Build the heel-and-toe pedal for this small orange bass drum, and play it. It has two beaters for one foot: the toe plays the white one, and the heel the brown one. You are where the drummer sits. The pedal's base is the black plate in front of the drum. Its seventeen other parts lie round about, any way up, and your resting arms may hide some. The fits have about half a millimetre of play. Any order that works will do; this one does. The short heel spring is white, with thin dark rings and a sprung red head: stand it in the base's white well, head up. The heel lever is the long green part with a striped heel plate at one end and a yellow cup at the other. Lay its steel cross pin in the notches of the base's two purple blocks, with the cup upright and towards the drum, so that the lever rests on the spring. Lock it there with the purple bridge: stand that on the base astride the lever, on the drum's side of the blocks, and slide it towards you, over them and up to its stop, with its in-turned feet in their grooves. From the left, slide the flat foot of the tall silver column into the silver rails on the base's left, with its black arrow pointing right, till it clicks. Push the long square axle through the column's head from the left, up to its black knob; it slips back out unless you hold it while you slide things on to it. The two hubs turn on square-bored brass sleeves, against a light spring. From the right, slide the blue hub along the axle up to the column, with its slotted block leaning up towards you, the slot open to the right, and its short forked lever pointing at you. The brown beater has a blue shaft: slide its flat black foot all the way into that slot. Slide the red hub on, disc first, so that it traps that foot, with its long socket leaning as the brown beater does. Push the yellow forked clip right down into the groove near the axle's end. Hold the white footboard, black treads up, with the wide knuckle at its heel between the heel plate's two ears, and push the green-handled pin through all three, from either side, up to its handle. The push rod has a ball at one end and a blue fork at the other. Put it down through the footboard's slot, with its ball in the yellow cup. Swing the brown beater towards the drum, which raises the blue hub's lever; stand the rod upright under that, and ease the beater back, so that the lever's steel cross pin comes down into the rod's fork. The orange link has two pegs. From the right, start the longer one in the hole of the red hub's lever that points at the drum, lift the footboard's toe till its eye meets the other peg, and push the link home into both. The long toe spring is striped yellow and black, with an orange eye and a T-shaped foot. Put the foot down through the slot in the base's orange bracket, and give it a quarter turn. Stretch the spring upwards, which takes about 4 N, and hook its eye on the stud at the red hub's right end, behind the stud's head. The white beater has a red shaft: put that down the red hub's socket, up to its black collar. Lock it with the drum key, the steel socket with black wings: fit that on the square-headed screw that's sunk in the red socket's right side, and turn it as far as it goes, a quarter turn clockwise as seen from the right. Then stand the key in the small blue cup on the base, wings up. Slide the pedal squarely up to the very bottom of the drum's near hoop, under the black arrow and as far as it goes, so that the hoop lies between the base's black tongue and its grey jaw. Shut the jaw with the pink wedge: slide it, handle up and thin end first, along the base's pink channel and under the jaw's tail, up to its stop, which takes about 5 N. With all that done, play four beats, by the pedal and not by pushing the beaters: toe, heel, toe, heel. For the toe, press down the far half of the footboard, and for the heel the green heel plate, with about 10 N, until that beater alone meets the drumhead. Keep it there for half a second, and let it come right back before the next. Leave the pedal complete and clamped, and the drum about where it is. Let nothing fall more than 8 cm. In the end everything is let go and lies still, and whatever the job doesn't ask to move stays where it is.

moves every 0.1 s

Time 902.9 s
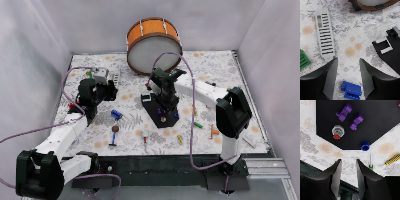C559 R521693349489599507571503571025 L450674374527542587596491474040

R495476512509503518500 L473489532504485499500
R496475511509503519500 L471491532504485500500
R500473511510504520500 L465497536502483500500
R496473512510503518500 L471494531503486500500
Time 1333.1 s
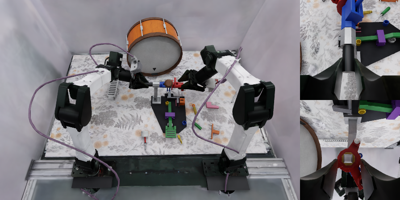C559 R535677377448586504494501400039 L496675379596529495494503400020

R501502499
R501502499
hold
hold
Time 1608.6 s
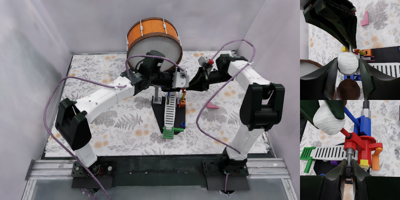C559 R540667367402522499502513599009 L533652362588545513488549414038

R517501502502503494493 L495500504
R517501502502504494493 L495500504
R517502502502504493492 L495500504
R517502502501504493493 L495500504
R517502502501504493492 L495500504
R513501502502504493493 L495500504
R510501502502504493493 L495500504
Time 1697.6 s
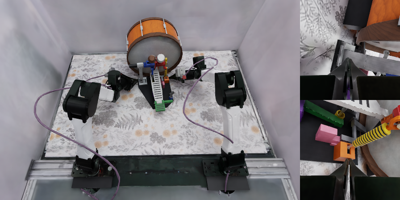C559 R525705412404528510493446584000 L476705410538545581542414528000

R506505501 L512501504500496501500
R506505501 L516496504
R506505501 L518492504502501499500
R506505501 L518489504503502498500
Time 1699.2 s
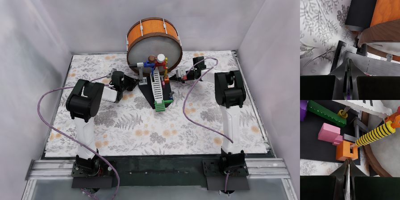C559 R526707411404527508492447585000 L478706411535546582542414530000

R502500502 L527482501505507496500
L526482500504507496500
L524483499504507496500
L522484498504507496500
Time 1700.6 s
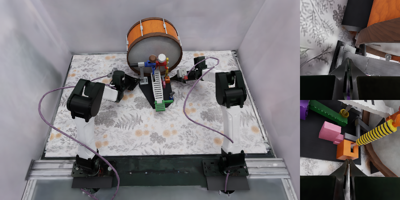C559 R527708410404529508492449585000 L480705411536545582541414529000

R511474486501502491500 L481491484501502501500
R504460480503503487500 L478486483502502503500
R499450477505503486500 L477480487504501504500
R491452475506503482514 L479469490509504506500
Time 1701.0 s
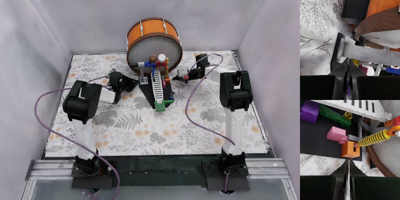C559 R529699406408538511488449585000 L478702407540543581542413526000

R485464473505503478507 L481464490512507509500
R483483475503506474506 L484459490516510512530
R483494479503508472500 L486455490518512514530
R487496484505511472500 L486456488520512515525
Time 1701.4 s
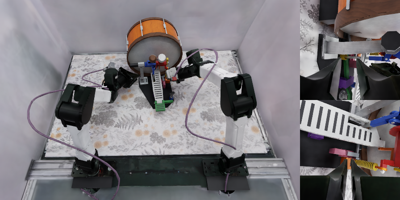C559 R520692399419556514477446581005 L478689406546533582549413507029

R491493487507513472500 L486459486520512516500
R495485489509516474500 L485462485520511516500
R497477490512517475500 L485463484520511517500
R497479496514518477500 L485464484520510517500
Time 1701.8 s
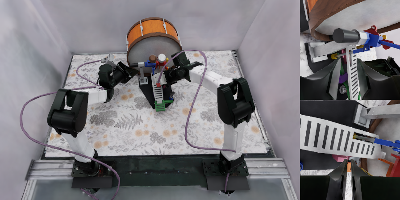C559 R512689394436573525470446578005 L478675403554521581557420483029

R497485501516519478500 L485465483521509517500
R496499510516519481500 L484467481521508517500
R494507518516518483500 L484469481520508517500
R496508522514516489500 L484470481521507517500
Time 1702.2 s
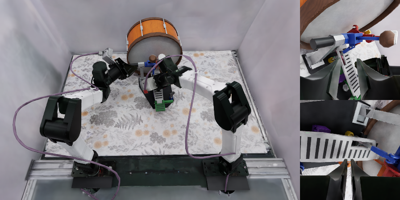C559 R507690393454579540466442574005 L477662399561510579563433460029

R498509523512514492500 L484470481521507517500
R501502520509511496500 L484472479521506517500
R501491518508508500500 L484474479521505516500
R502492515506506501500 L484476478521505516500
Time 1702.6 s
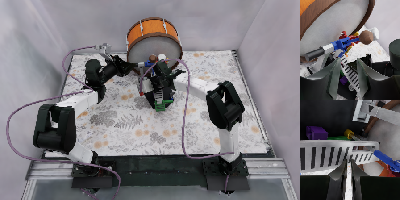C559 R507693395462580547467441574004 L477650394567500574565453440029

R501493512505505502500 L485479480520504516500
R500492512505505502500 L485488485515502513500
R500493511504504502500 L487491490514501512500
R500494509504504502500 L488495493514500512500
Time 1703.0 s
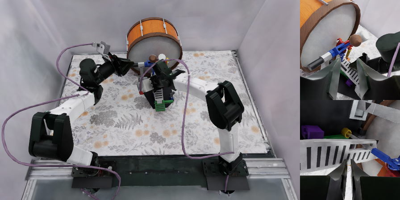C559 R507693396463579549468440573004 L476642390572494569565469430029

R500495507503502501500 L488497496512500511500
R500497505 L489495498513499510500
R500498502 L490494500512499509500
L490493502512499508500
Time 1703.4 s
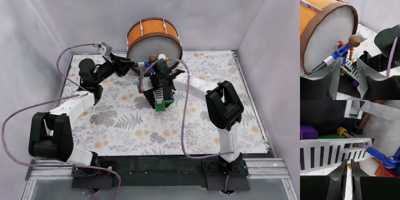C559 R507691398463577552470437572004 L477641389575491565563484424029

L491493503511499507500
L491493504509498506500
L491493506509498506500
L491494507509497506500
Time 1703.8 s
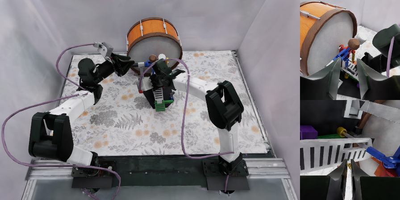C559 R507691398463577552470437572004 L478638389577488562562494422029

L491497507506497505500
L491501506503497504500
L491503506501496503500
L490504506500496502500
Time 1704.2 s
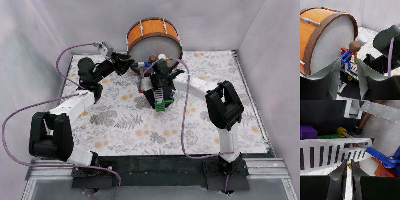C559 R507691398463577552470437572004 L478637389578486561562499421029

L490505506500496502500
L490505506499496502500
L491505506499496501500
L491505505498497501500
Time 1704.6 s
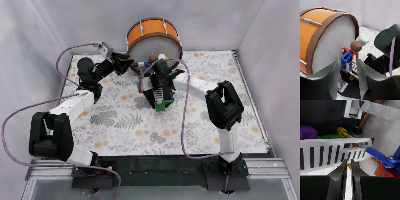C559 R507691398463577552470437572004 L477637390578487562562501422029

L493504504498498500500
L496504502
L499503501
hold
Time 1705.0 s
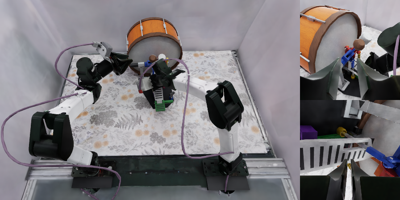C559 R507691398463577552470437572004 L476637390577487563563501423029

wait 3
R501503500
R502506501499501500500
R502507501
R502510501
R502513500
R502512500
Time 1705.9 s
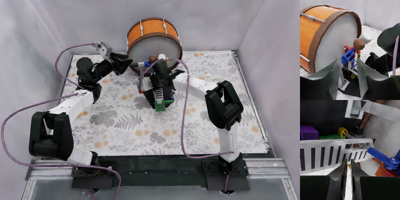C559 R507692398463577552470438572004 L476638390577488563563500423029

R502511501
R502510500
R502510500
R502510500
R502510500
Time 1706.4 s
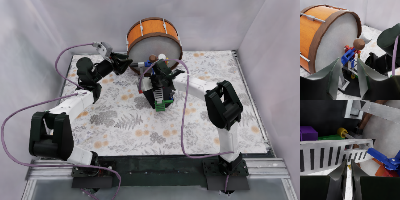C559 R507692398463577552470437572004 L476638390577488563563500423029

R503510499
R502508499
R503507498
R503507497
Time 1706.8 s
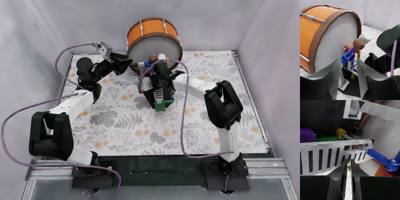C559 R507693399462576553471436571004 L476638390577488563563500423029

R503507496
R503507496
R503507496
R503506496
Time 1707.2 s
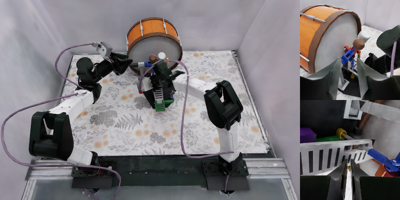C559 R507693399462576554471436571004 L476638390577488563563500423029

R503506496
R503505496
R502505496
R502505496
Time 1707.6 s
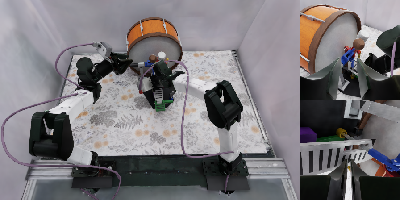C559 R507693399463576553471436571004 L476638390577488563563500423029

R502505496
R502505496
R502504497
R502504497
R502504497
R501504497
R501504497
R501503497
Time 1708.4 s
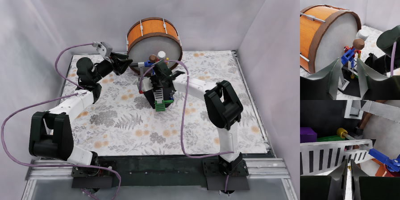C559 R507693399463576553471436571004 L476638390577488563563500423029

R501506498
R501509499
R502518498497500498500
R503527497495500498500
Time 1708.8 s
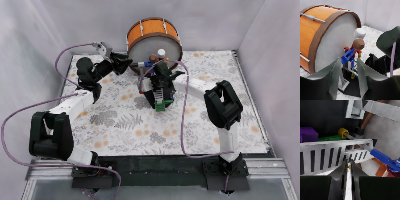C559 R507694399463577553471437572003 L476638390577488563563500423029

R503527497495500497500
R503529497495500497500
R503529496495500498500
R504531496494500497500
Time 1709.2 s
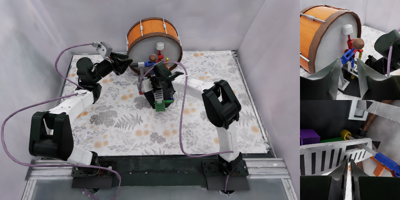C559 R507697399464577552471437572003 L476638390577488563563500423029

R504534495494500497500
R505538495493500497500
R505538495493500497500
R506541494492500496500
R507544493492500496500
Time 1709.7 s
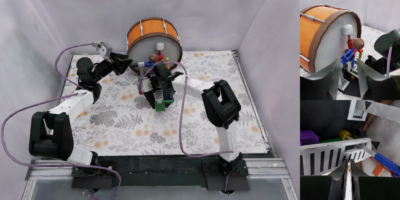C559 R507697400463577553471437572003 L476638390577488563563500423029

R507547493491500495500
R507547493491500495500
R508547492491500495500
R508546491490499495500
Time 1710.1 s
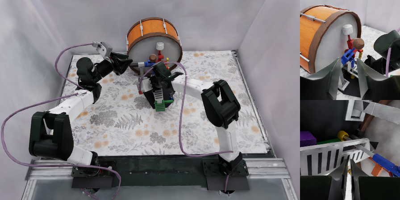C559 R507697400463576554472436571003 L476638390577488563563500423029

R508546490490499495500
R508546490490499495500
R508546490490499495500
R508546490490499495500
R508546490490499495500
R508546490490499495500
R508546490490499495500
R508546490490499495500
R508546490490499495500
R508546490490499495500
R508546490490499495500
R508546490490499495500
R508546490490499495500
R506533491492499496500
R504520492495499497500
R501508494497499499500
R499495495499499500500
R500486493
R500477491
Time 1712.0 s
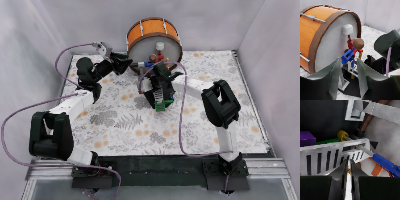C559 R507696400463576554472436571003 L476638390577488563563500423029

R502472484496500500500
R503469478494502500500
R507476467490505500500
R508482458488508501500
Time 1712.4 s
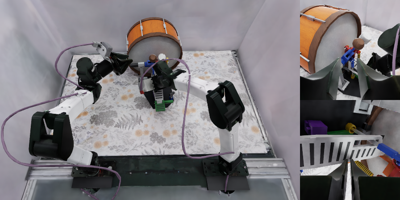C559 R510694396467581549471442576003 L476638390577488563563500423029

R505483456489508502500
R499484454490509503500
R494484455491509504500
R487479461495510506500
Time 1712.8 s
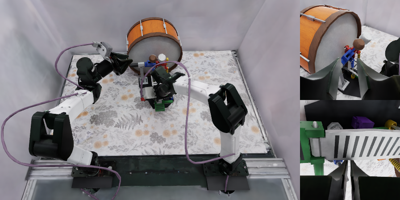C559 R516700376479593531477465591003 L476638390577488563563500423029

R480474466499511508500
R474472472502510509500
R472474476502509509500
R475479478501506507500
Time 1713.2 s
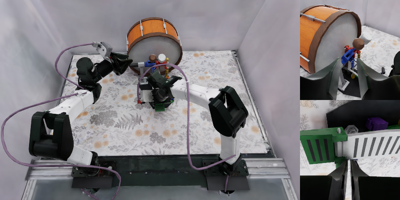C559 R514699370482593531488467593003 L476638390577488563563500423029

R476484475499504506500
R476487472497502506500
R476489469496501506500
R476490468495500506500
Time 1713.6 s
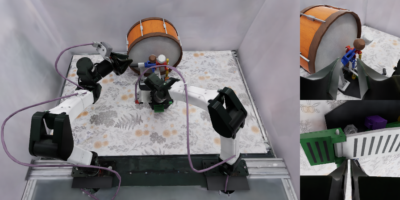C559 R513699368485593534494465593003 L476638390577488563563500423029

R477491469494499506500
R478493469494498506500
R479496470493497506500
R480499470493497505500
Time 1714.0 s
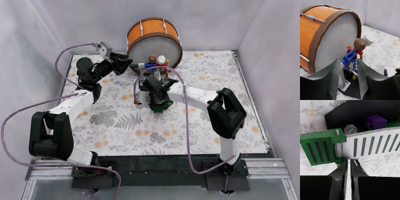C559 R512699366486593535497465594003 L476638390577488563563500423029

R480499471493496505500
R481501471493496505500
R481503472493495505500
R481503472493495505500
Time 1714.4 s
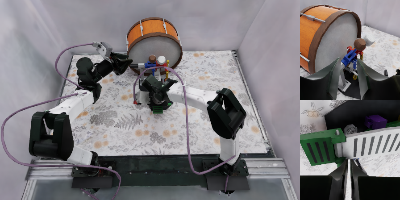C559 R512699366486593535498465593003 L476638390577488563563500423029

R481503472493495505500
R481502473493495505500
R481502473493495505505
R481502473493495505505
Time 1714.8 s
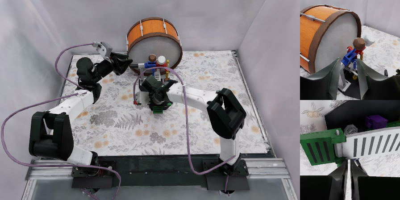C559 R512699366487593535498464593003 L476638390577488563563500423029

R481502473493495505500
R481502473493495505500
R481502473493494505500
R486502480494496504500
R491501486496497503500
R495501493498499501500
R500500499499500500500
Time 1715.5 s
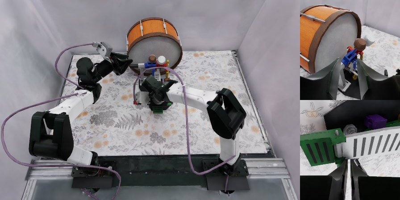C559 R512699366487593536498464593003 L476638390577488563563500423029

R499497499
R499494499
R497485499
R495476499
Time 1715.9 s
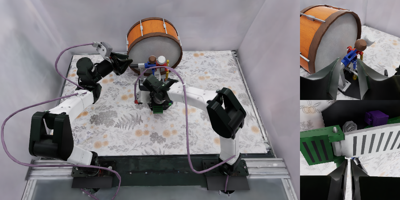C559 R514700367489593535499465594004 L476638390577488563563500423029

R493468499
R489462503502498504500
R486463507504498506500
R482463512507498508500
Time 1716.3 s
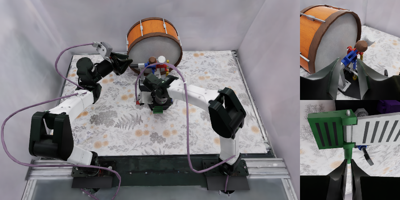C559 R518697362495596526497474596005 L476638390577488563563500423029

R479466516509498509500
R478468518510498510500
R477471519511499511500
R477472520512499511500
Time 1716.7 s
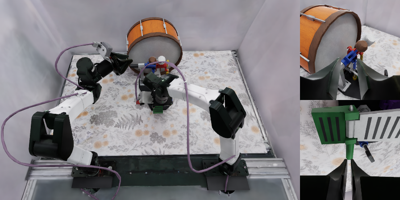C559 R518695361497597524496476597005 L476638390577488563563500423029

R476472521512499511500
R476472521512498511500
R477474520511498511500
R481479516510499509500
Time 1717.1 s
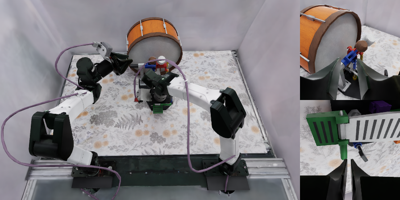C559 R515692364492596528497472596005 L476638390577488563563500423029

R487484511508499507500
R491487507506499505500
R493489505504499504500
R496493502503499502500
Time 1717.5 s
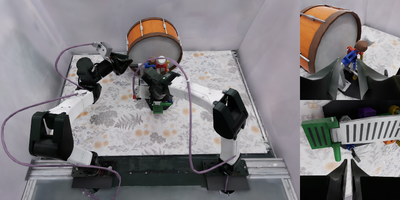C559 R513689366487594533499467594005 L476638390577488563563500423029

hold
hold
R502502499
R503503500
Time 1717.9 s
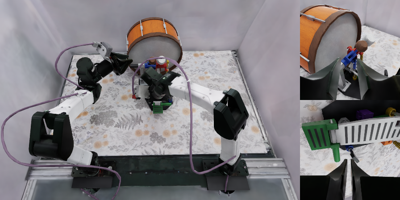C559 R512688366486593534498466594005 L476638390577488563563500423029

R503502500
R503502500
R503502500
R503502500
R503502499
R503502499
R503503499
R502503499
R502503499
R508503504498499499500
R513503509498498498500
R520504516495498501500
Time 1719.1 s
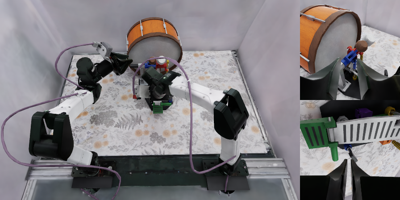C559 R513688367486593534497465594005 L476638390577488563563500423029

R526506520492499505500
R524505520489500512500
R518504518487501518500
R511500514487500523500
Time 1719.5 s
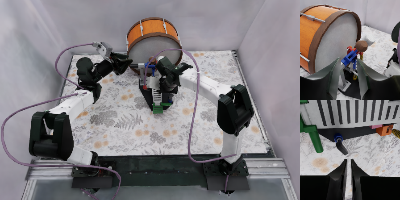C559 R524689376481594528504472596005 L476638390577488563563500423029

R506496513488500527500
R502490514490499530500
R500485515493499531500
R491477514497495531500
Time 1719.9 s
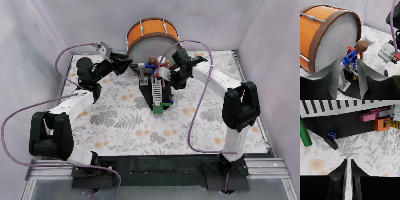C559 R531688382462590522515483597005 L476638390577488563563500423029

R483471513501492531500
R474465512505488531500
R468462512508486530500
R471469518507488531500
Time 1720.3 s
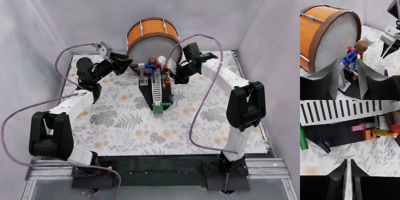C559 R528682386441577522514483598005 L476638390577488563563500423029

R477477524505490531500
R486493526501492529500
R492508524498492526500
R491519518495492522500
